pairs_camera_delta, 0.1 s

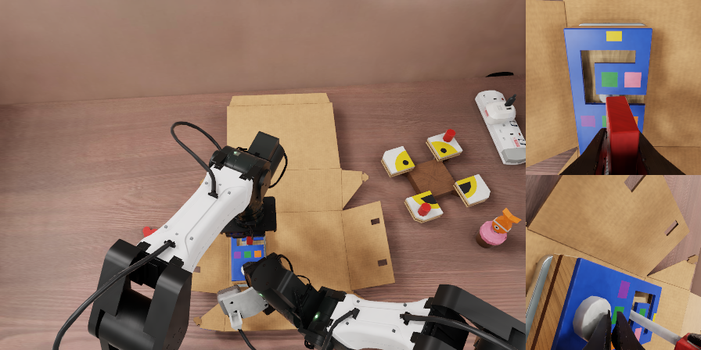R -26 183 857, -51 -21 84, -29 -87 -39, 0. L -26 111 852, 1 48 88, 100 -4 1, 15. Camera 898, -1 -49 -87

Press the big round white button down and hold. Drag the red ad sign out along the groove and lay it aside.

R: position x=+0 y=+0 z=+0 rotation rx=+0.0 ry=+0.1 rz=+0.0 | L: position x=+11 y=+3 z=+4 rotation rx=-1.1 ry=-0.8 rz=+0.4 grip=-1
